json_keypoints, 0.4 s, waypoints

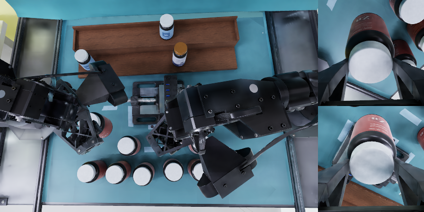R -89 -40 263, 1 -4 -100, -55 83 -4, 49. L -71 187 236, 0 1 -100, -84 -54 0, 48. Camera -133 4 676, 22 3 -97, -1 -100 -3
{"right": {"points": [-90.2, -35.4, 383.0, -70.1, -68.8, 264.4, -108.1, -11.8, 261.8]}, "left": {"points": [-70.8, 186.1, 355.7, -99.5, 168.5, 235.6, -42.6, 205.0, 235.7]}}

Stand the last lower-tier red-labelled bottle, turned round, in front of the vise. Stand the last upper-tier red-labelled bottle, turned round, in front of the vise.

{"right": {"points": [-118.8, -22.0, 318.9, -95.2, -37.3, 199.1, -141.9, -8.9, 198.7]}, "left": {"points": [-123.8, 198.5, 311.2, -138.5, 178.2, 190.7, -108.1, 223.4, 191.7]}}
